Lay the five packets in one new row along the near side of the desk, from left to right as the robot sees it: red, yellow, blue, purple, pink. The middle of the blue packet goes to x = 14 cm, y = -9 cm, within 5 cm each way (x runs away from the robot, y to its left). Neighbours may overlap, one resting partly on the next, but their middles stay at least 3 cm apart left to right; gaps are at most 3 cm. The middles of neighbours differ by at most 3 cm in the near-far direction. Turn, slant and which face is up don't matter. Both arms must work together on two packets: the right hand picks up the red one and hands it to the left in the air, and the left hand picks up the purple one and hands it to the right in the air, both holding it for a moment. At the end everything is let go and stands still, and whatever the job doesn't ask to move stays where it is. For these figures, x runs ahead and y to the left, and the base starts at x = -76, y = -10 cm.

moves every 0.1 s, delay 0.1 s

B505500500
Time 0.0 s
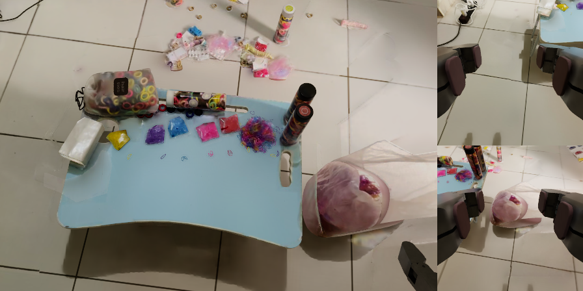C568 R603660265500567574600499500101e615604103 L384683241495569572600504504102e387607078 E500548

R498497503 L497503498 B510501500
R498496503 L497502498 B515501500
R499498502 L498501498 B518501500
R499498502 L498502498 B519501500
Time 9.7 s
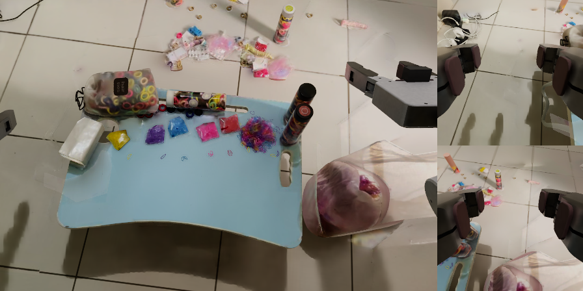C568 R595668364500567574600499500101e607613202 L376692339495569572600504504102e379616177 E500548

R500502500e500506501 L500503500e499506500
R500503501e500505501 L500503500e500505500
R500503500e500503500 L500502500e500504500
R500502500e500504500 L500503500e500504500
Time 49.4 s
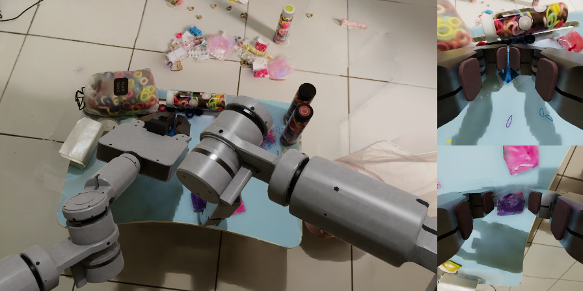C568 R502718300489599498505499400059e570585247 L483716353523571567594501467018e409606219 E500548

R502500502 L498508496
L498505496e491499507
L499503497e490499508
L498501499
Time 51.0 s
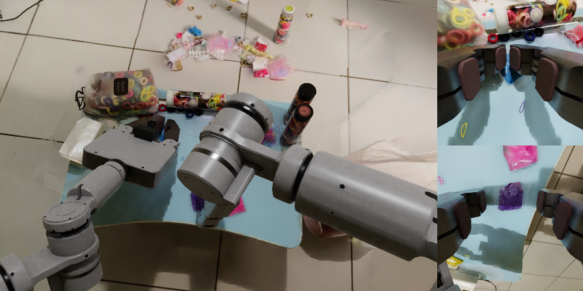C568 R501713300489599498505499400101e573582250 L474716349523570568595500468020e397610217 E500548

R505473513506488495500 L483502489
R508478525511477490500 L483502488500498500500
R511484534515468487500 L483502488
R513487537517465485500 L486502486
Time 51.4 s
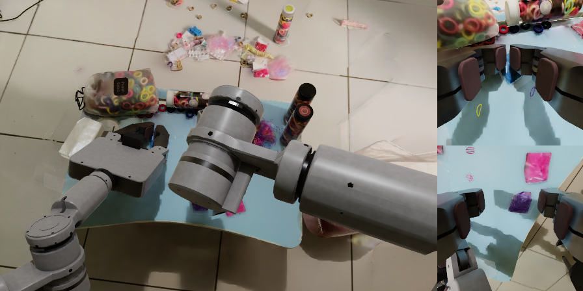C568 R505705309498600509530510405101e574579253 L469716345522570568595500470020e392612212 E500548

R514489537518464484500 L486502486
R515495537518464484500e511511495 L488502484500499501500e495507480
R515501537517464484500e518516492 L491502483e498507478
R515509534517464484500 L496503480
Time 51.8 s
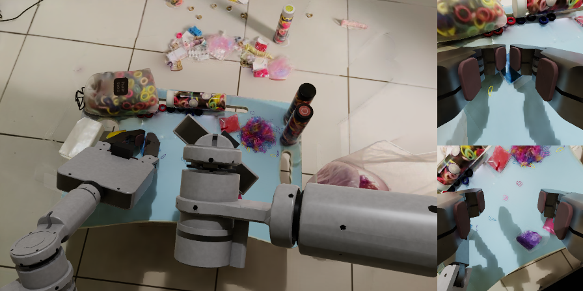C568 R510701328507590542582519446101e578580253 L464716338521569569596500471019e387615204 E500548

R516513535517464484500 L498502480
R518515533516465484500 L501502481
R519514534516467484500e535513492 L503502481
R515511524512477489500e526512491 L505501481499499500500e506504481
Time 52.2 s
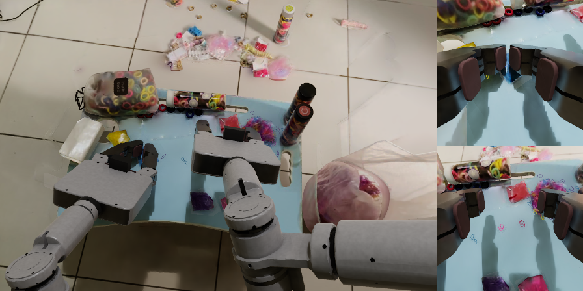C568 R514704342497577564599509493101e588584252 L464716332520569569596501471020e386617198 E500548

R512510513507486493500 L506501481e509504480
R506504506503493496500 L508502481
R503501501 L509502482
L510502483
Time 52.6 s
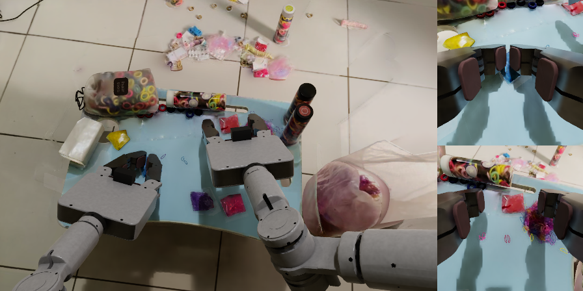C568 R517708347491571570599500512101e595587250 L467716324520570569596501472020e389618191 E500548

L511501483
L511501484
L511502484
L511502484
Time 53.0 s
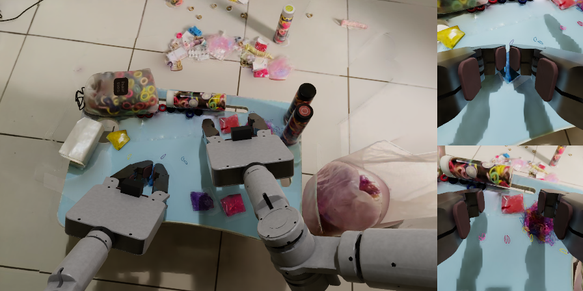C568 R517708347491571570599500512101e595587250 L472716318520570569596501472020e392619186 E500548

L512501484500499500500
L512501484
L512502484
L512502485
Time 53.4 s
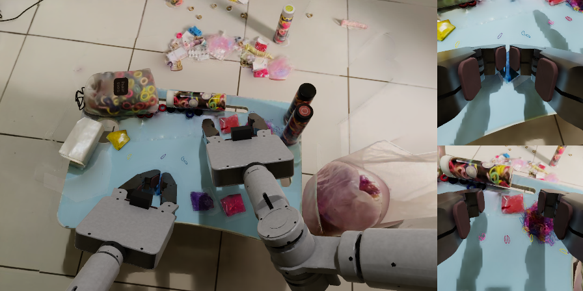C568 R517708348491571570599500512101e595587250 L476716313519570569596501473020e395619183 E500548

L513502485
L513502485
L512502485
L511501485
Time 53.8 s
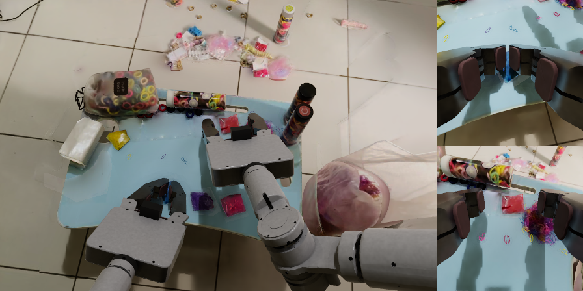C568 R517708348491571570599500512101e595587250 L482716307519570569596501473020e399619180 E500548

L512501485
L509502489
L505502493
L502502496
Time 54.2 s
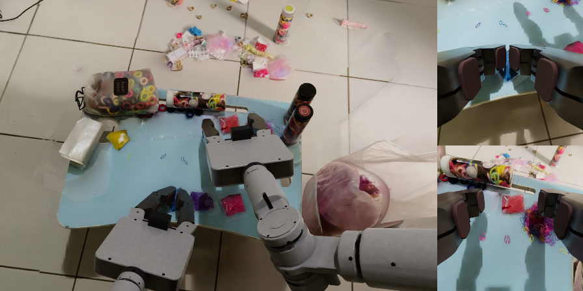C568 R517708348491571570599500512101e595587250 L485716303519570569596501473019e401619177 E500548

L501501498
hold
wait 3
R500501502500500500460 L499500500
R501502504500500500460 L499500501
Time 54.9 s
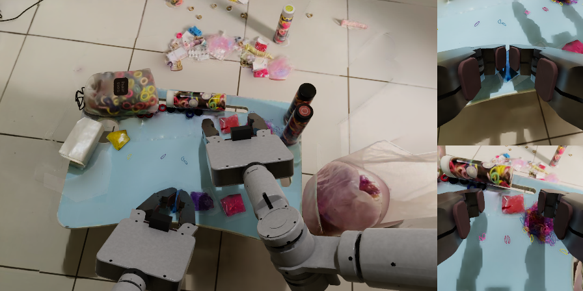C568 R517708348491571570599500512054e594587250 L486716302519570569596500473020e401619177 E500548

R501504507500501501468 L498495503
R501506510500501501462 L497491504
R501507511 L494483504500499500540
R500507512500500500505 L492476504500499499540
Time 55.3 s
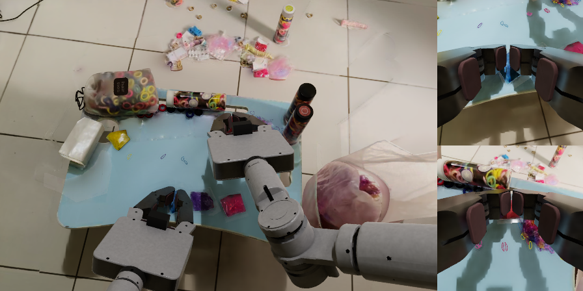C568 R518710352492571570599500512024e592587250 L484713303518570569596501473046e400619177 E500548

R500507512 L482481515500496499540
R500508511 L471488525500494500540e500500503
R500511510 L464494535500492500525e500500510
R499512508 L460498541500491500507
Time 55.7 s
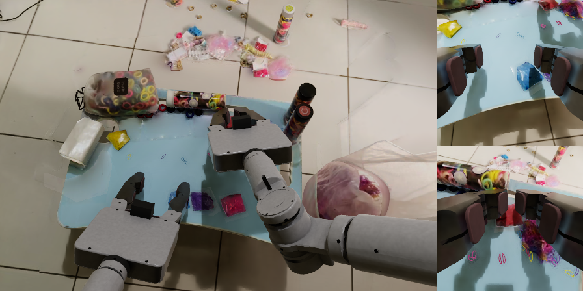C568 R518713357491571570599500512023e588588249 L472708311513571569598500481102e398619178 E500548

R499511503 L457499543500491500500
R499510499 L457499543500491500500
R500507497e496508492 L459499541501491500500
R499504496e499506494 L462499540501492500500e491497530
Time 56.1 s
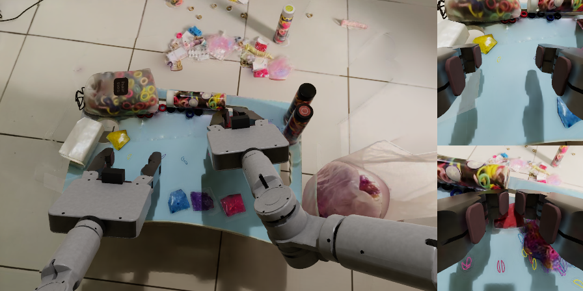C568 R517716358492571570599500512022e585590247 L454708327504571571600501494101e397619186 E500548

R500504496 L473500528500495500500e490497526
R500502498 L482498520500497501500
L492498510
L498499502
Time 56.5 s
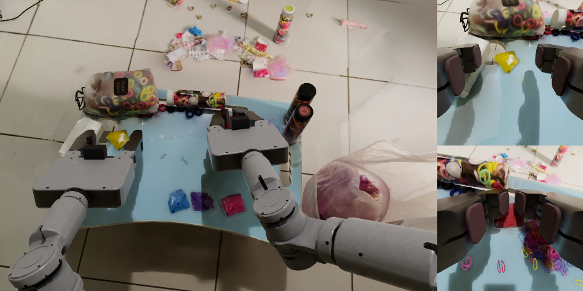C568 R517717358492571570599500511022e585591246 L445708336499571571600501500101e395618193 E500548

hold
hold
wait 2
R498501499 L500501502500500500460
R497500498 L500502503500500500460
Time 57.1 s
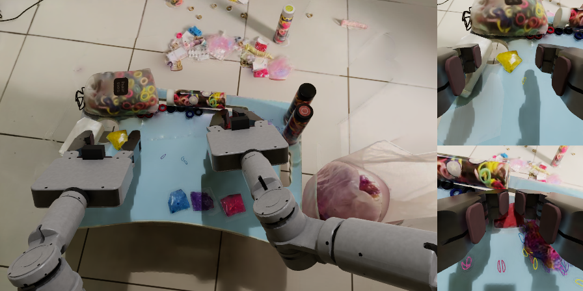C568 R517717358492571570599500511022e584591246 L445708336499571571600501500052e395618194 E500548

R492499497 L500504506501500500467
R488499497 L501505510501500499461
R485499496500499500500 L500506511e495497517
R485500494 L500505512e495496519
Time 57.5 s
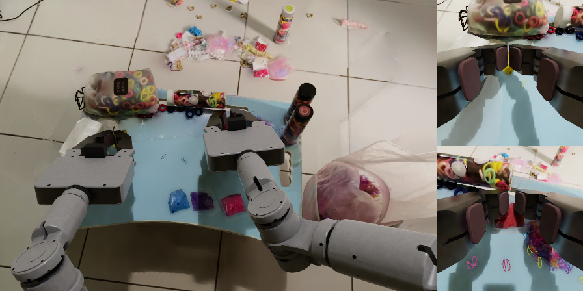C568 R514716357492571570599500511022e582591245 L447710339501570571600499500021e395617197 E500548

R485501494500499500500 L500505513
R485501494 L500505512
R485501492500498500500 L501507511
R485500492 L501509510
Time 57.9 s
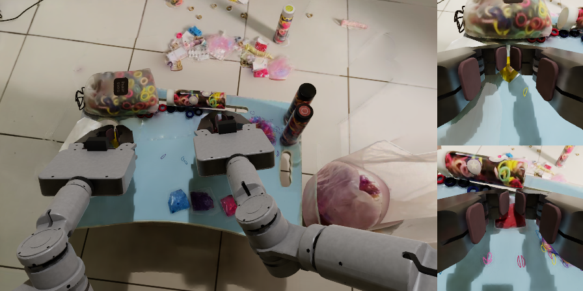C568 R509716355491570570599500513022e578591244 L446713343500570571600500500020e394616202 E500548

R486501492500498500500 L500510508
R485501491 L500511505e497496513
R486501490500497500500 L500509500e495497509
R485501489500496501500 L499506497
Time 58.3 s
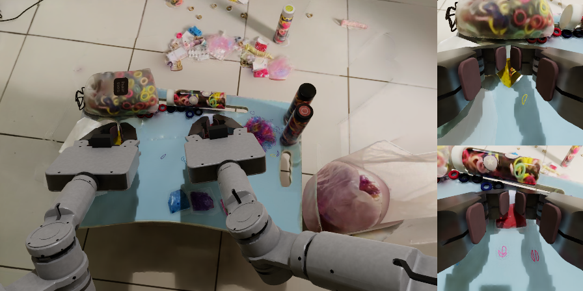C568 R502716351488570570599500516022e577591243 L447716346501570571600499500022e395614207 E500548

R486501489499494500500 L499505496
R487501490499493500500 L500503497
R487500489500491500500e516502501 L500501498
R488501488500489500500e520502502
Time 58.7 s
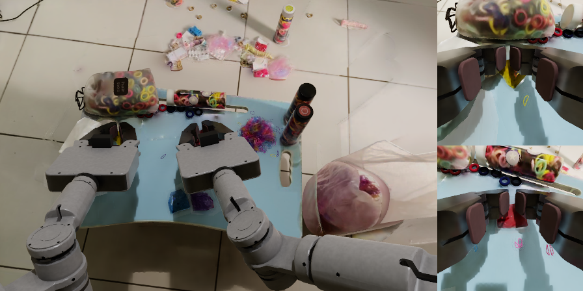C568 R496716346481571568596500528022e581591244 L447717346501570572600500500020e394614207 E500548

R492502487500489500500 Le495499505
R494501487500490500500 Le494498506
R497502490499493500500
R500501494500495500500
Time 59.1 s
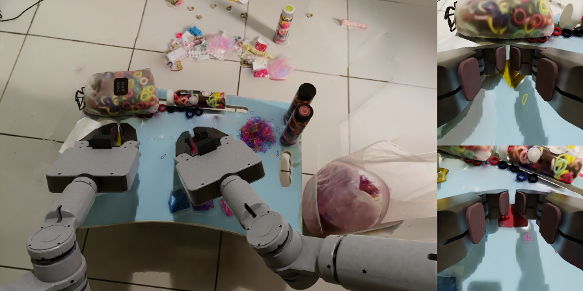C568 R493716342472571565592500540022e587591245 L447717346501570572600500499020e393614208 E500548

R500500497
R501501498
hold
hold
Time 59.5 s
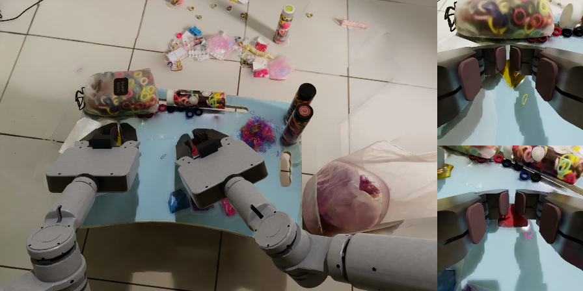C568 R492716341469570564590500543022e590591246 L447717346501570572600500499020e393614208 E500548

hold
R500502498 L502501500
R501502495500501500500 L503501499
R502502490499502500500 L508500498
R503503485499502500500 L512500498
R505502484 L514500497
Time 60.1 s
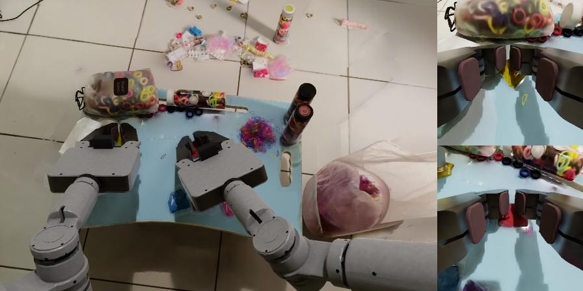C568 R493716338471570565591500542022e591592245 L448717346500570572600500500020e395613209 E500548

R506502482 L515500496500501500500
R508502482 L516501496
R508502483 L515501496500502500500
R508502483500502501500 L515501494500503500500
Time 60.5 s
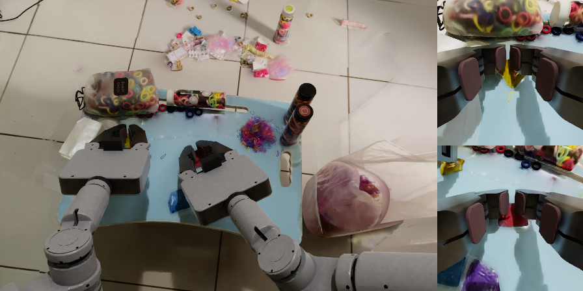C568 R495716332471570565591500542022e595593244 L453717345501569572600500499020e398613209 E500548

R508502482500503500500e509509489 L515501493500503500500
R510502484499504500500 L514501491500504500500
R511502486499506500500 L513501489500504500500
R515502491500507500500 L512501485499504499500
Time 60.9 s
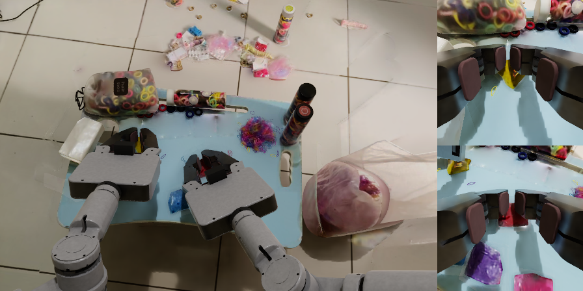C568 R499716326474570566593500537022e598595241 L460716342505569572600500494020e399613208 E500548

R515502493500506500500 L508501483499504500500
R517502496499506500500 L504502482500503500500
R519502497499505500500 L503502481
R519501499500504500500 L501502480e498506479
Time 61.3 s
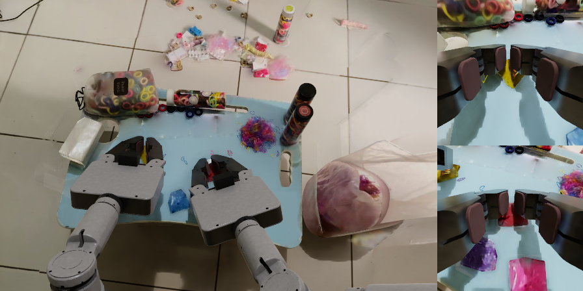C568 R505716324479570568596500529022e599597239 L464716335508569572599500488020e396615203 E500548

R521501500 L500502479e499506477
R520501500e518502494 L499503479
R521502500e518502493 L499502480
R521502499 L499502480500498500500
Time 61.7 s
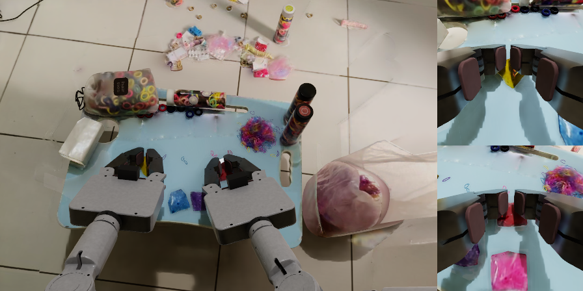C568 R514716324481570569597501526022e606598238 L465716327509569572599500488020e396617195 E500548

R521501500 L500502479e505503479
R522502499 L501502479499498500500
R521501499 L500502479
R521501497 L501501480500498500500
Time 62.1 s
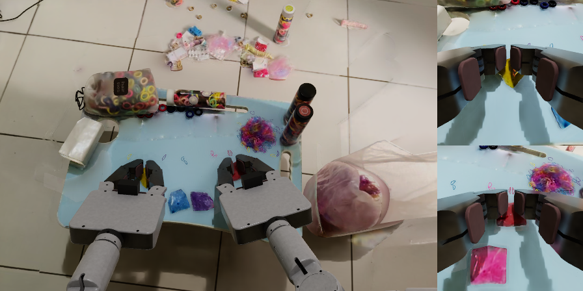C568 R522716324481570569597501526022e613597236 L465716319507569572600500491020e397619188 E500548

R520501495 L501502479
R518501491 L502502479499498500500
R517501490 L502501480
R515501487 L503501480500498500500
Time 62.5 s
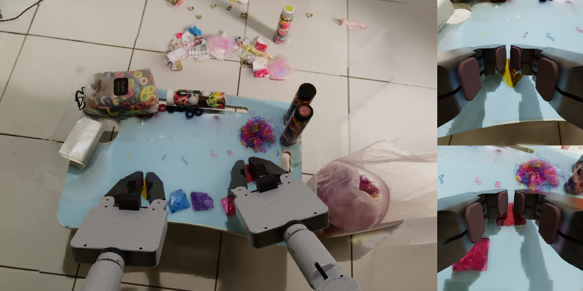C568 R528716322481570569597500526022e619596235 L466716312505569572600500494020e398619182 E500548

R513501485e515503487 L504502479e507500481
R510501483e513504485 L505502480e507500481
R509502481 L505502481
R507502481 L503502486
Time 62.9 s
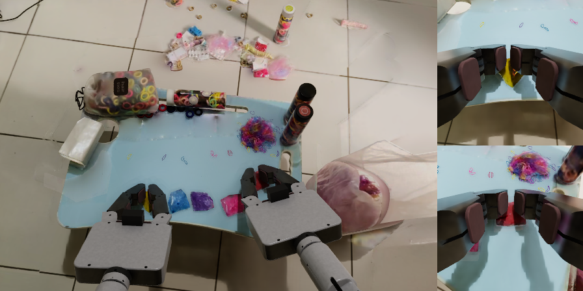C568 R534716316482570569597500526022e625597230 L468716304504569572600500495020e400619176 E500548

R507501482 L502501491
R506501481 L501501496
R506501481 L500501498
R505502480
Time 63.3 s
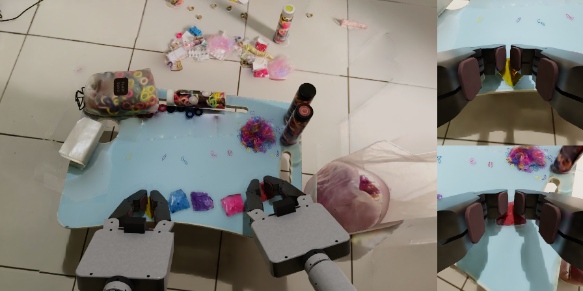C568 R537716309482570569597500526022e629598226 L469717302504569572600500495020e401619174 E500548

R505502480
R507501481
R508502482499499500500
R509501483
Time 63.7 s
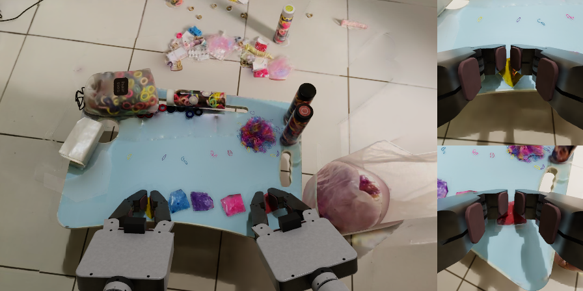C568 R539716301481570568596500527022e632599222 L469717302504569572600500495020e401619174 E500548

R511501483e511502484
R513502484500503500500e507504482
R514501485500505500500
R513501485500508500500
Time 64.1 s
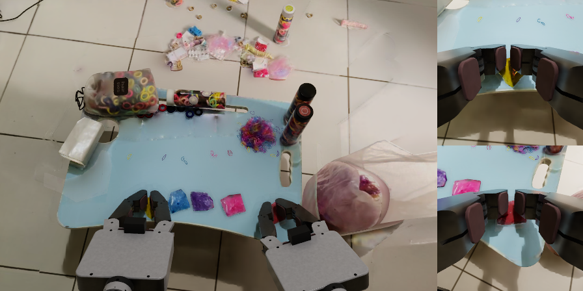C568 R544716295483570569597500523022e635600217 L469717302504569572600500495020e401619174 E500548

R513501486500511500500 Le504499497
R512502485499515501500 Le504499497
R511501487499517501500 L499502499
R506502490500513500500
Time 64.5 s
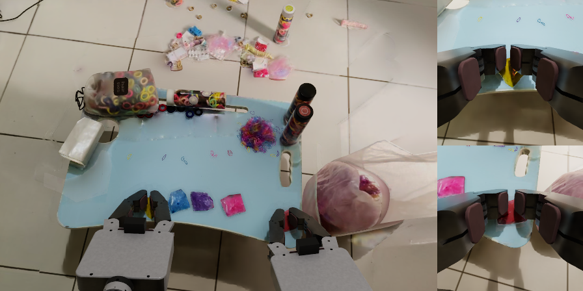C568 R551716291496570571600500505022e631604212 L469717302504569572600500495020e402619173 E500548

R502502493500509500500
R500501496499504500500
R499501498
hold
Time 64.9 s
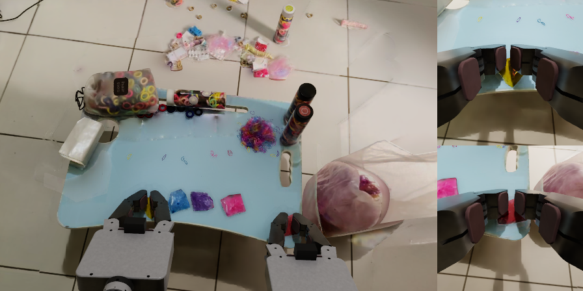C568 R552716289504571571600500494022e624607210 L469717302504569572600500495020e401619173 E500548

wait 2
R499500497 L500499500
R498500495 L499498502
R498501491500501500500 L498491502
R498501487500502500500 L498483502
R499501484 L501475501498506502540
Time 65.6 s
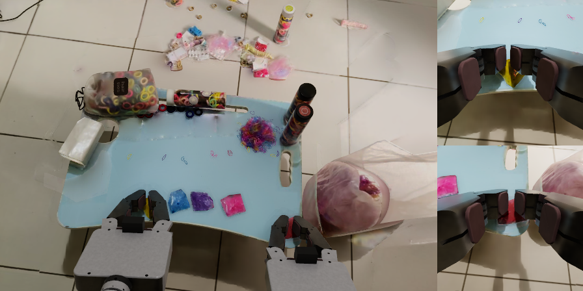C568 R552716286505570571600499493022e624608208 L468714302503570572600500495020e400619173 E500548

R500501482500502501500 L504470501497512505540
R501501483 L508473506495524510540
R501501484500502500500 L512477510492535515540
R501501488 L512475517492538516524e482497559
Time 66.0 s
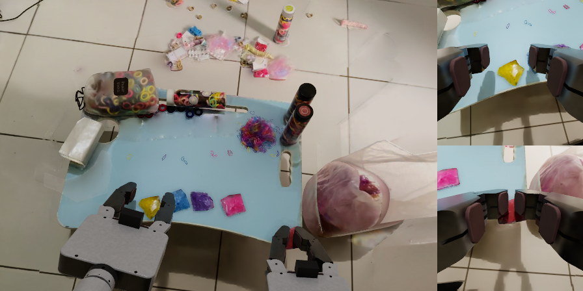C568 R553716280506570571600500491022e623609205 L470706301513577563594511467086e395619178 E500548

R499502491 L514476518492539516506e494490568
R500501496 L514477517492538516500
R500501498 L514474520492539516500
L512476520492538516500
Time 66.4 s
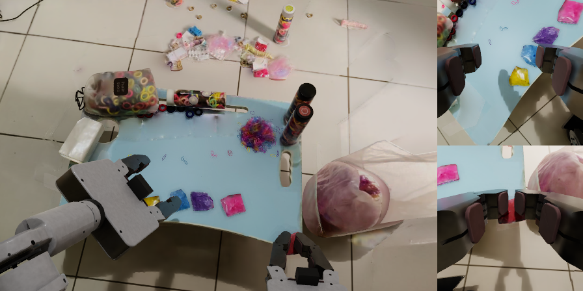C568 R553716278507570571600500490022e622610203 L475698306523591535547522414100e392611211 E500548

L512475522493536516500e536453573
L510481517496526511500e537465545
L511486510497516506500
L504494505498508503500
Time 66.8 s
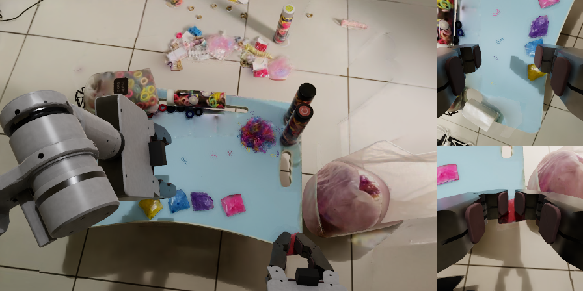C568 R553716277507570571600500490022e622610203 L479691312518596520507519402101e399598235 E500548

L499498504
hold
hold
hold
